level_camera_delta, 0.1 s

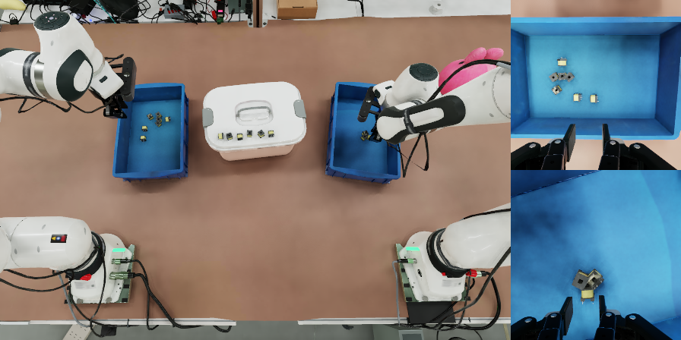R 422 992 502, 0 100 0, 39 0 92, 33. L -419 828 503, 0 100 -1, 6 -1 -100, 34. Camera 1040, -1 94 35, 100 1 0

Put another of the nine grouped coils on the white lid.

R500505501500500500499 L500500500500500500499
